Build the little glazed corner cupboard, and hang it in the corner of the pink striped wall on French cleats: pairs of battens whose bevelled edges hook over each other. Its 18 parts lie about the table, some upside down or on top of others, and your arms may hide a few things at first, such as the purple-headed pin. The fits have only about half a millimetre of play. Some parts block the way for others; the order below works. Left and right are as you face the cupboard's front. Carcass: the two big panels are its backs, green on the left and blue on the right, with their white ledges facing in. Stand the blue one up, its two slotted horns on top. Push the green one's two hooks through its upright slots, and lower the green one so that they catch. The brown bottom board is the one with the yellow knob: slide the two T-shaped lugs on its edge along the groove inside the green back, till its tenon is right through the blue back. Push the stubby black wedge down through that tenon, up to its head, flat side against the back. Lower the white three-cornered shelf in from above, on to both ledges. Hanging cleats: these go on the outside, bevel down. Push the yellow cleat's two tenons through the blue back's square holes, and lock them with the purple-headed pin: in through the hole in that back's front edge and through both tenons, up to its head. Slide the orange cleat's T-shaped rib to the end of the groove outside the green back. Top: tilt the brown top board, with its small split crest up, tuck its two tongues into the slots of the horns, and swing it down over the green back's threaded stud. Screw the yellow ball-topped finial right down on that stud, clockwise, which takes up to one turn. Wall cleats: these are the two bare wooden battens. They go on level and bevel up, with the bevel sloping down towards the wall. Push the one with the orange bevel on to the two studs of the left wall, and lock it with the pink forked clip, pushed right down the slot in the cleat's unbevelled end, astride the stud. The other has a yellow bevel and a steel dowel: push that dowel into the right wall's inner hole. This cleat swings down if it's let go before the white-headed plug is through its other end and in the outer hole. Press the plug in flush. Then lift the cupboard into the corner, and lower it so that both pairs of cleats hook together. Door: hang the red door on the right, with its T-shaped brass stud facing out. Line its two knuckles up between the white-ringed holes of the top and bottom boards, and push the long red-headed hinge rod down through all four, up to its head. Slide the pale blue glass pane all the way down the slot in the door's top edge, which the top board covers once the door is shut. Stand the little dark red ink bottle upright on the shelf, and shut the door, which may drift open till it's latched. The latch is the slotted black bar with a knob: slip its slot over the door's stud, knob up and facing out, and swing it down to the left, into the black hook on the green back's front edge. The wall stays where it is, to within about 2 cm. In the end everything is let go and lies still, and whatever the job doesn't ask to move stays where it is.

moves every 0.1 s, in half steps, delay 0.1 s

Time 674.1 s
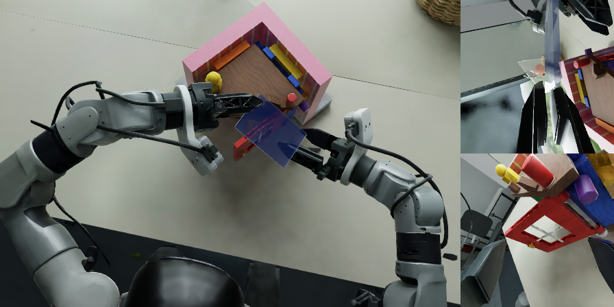C575 R524695309419526553553572546082e564678242 L511661310592534519463592515004e430661282

L503496509526506527496
Re496510501 L503498509526506527496
Re496510501 L503498509527506529496
L503498509527506529496
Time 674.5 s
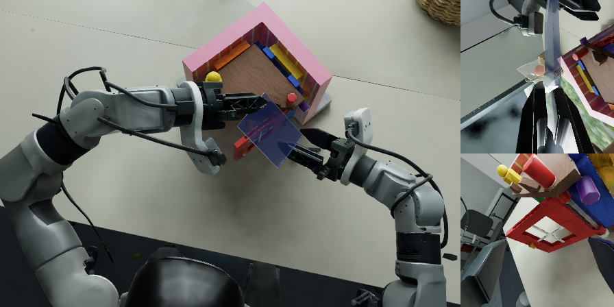C575 R524694309419525552552572546082e564678242 L512661310587545521451581532004e434657283

R502506499 L505500509528506526496
R499506498 L504502511528506526496
R499504498 L504504511528506526496
L503504509527508529496
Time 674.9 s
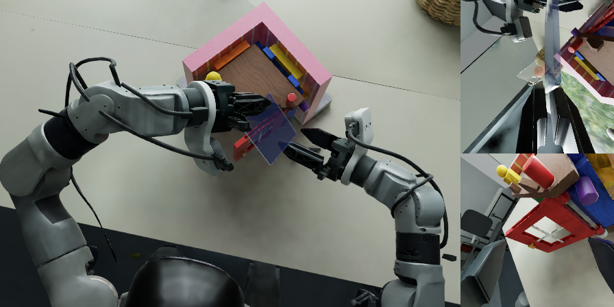C575 R524695309419526553553571546082e564679242 L513661310580554525441564549004e438652284

L503506509527506529496
L503508509527506529496
L504510511528506526496
L504510511528506526496
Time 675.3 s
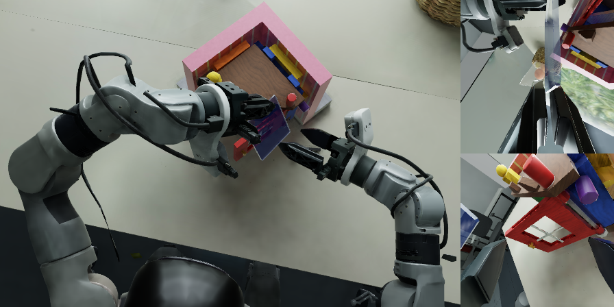C575 R524695309419526553553571546082e563679242 L514662309572563530436543564004e443648285

L504512511529506528496
L505514509529506528496
L503518509529506528496
L504518511531506527496
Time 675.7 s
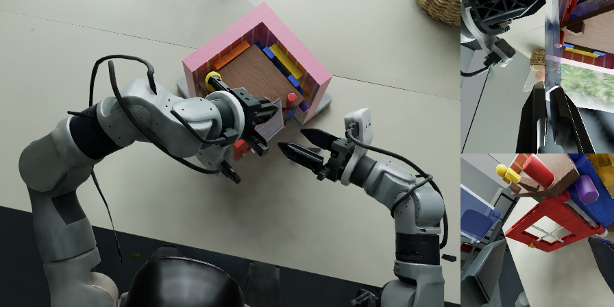C575 R524695309419526553553571546082e563679242 L515664310563568538435518574004e447645285

L503518516522502520496
L502516518512500511496
L500514519
L502514518501496502496
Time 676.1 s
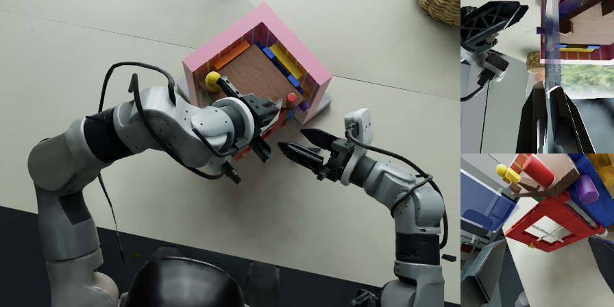C575 R524695309419526553553571546082e563679242 L516667311557569545437501578004e450644285

L504514518501496502496
L504512518
L502510516500496500496
L500506513
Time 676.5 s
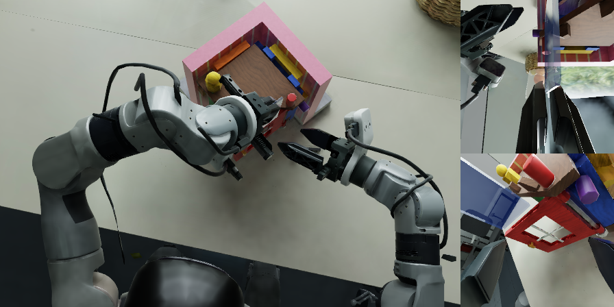C575 R524695309419526553553571546082e563679242 L516669313556569546437498578004e451645285

L501502508
L500502506
L500502506
L500500506
L500500506
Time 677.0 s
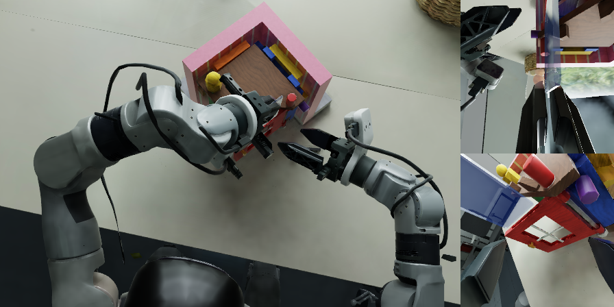C575 R524695309419526553553571546082e563679242 L516670314555569546437498578004e451645286

hold
hold
hold
hold
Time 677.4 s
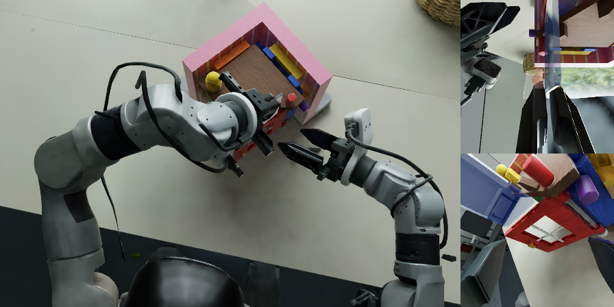C575 R524695309419526553553571546082e563679242 L516670314555569547436499577004e451646286

L499506498502502499496
L497510499
L497508499
hold
L500496500
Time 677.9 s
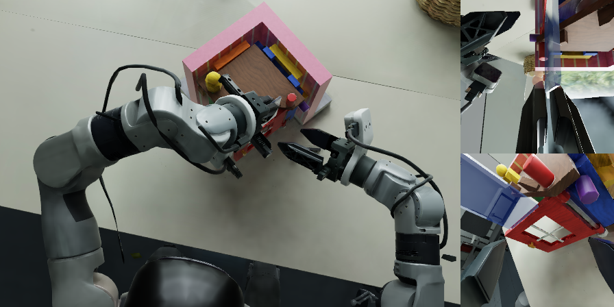C575 R524695309419526553553571546082e563679242 L516672314555569546437499577004e450647286

L501496502
L501496502
hold
hold
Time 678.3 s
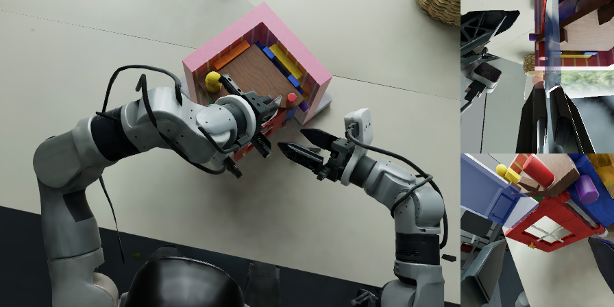C575 R524695309419526553553571546082e563679242 L516671314555569547437499577004e450647286

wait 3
L500502500
L500506500
L500508500
L500508500
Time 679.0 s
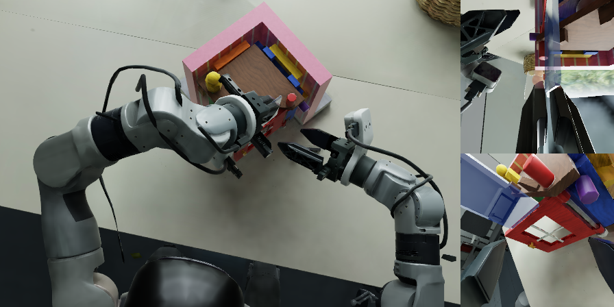C575 R524695309419526553553571546082e563679242 L516671314556568547437499577004e450647286

L498510501
L498512501
L498512501
L500512500
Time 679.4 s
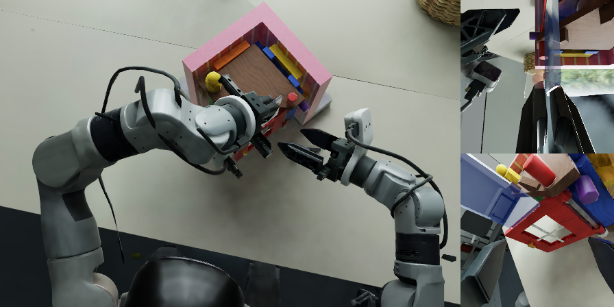C575 R524695309419526553553571546082e563679242 L516672314556568547437499577004e450647286

L498512501
L498512501
L500510500
L500510500
L500512500
L500510500
L500510500
L500512500
L500510500
L500510500
L500510500
L500508500
L500504500
L497504499
L499504496497502503496
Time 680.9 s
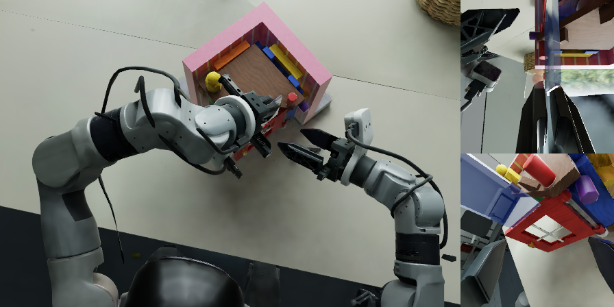C575 R524695309419526553553571546082e563679242 L516672314556568547437499577004e450647286

L499506496
L497508499
L497510499
L497512499
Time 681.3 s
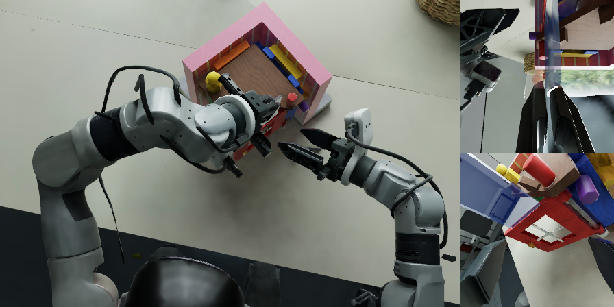C575 R524695309419526553553571546082e563679242 L516672315556568547437499578004e450647286

L499510496
L499510498
L497512499
L497510499
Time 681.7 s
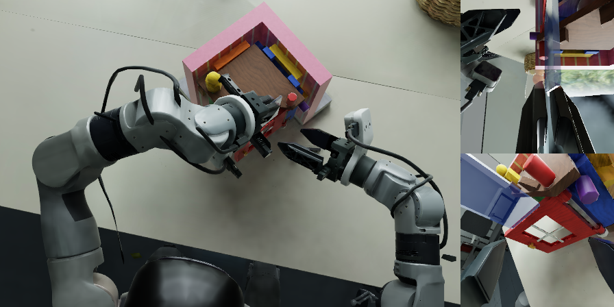C575 R524695309419526553553571546082e563679242 L516672314557568547437499578004e450647286

L497510499
L497510499
L497510499
L497510499
L497510499
L497510499
L497510499
L497510499
L497510499
L497504499
L497498499
hold
L502488499
L502484499
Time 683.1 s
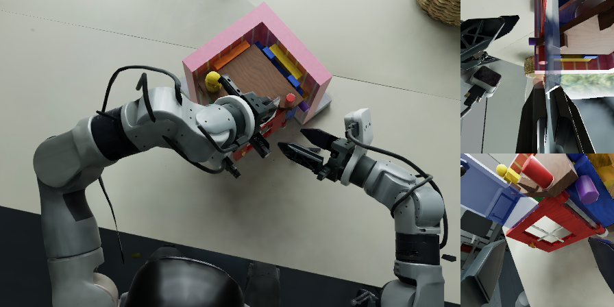C575 R524695309419526553553571546082e563679242 L516673314555570546437499578004e450647286

L502484499
L502486499
L502486499
L502486499
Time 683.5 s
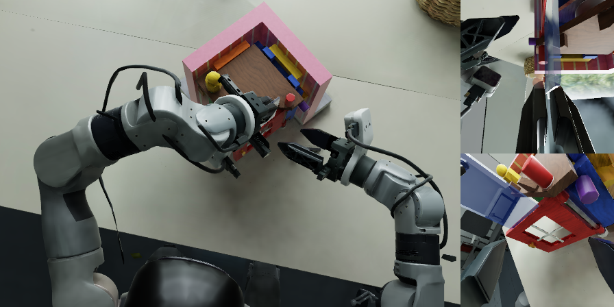C575 R524695309419526553553571546082e563679242 L516673314555570545437499578004e450647286

L502486499
L502488499
L500492500
L500494500
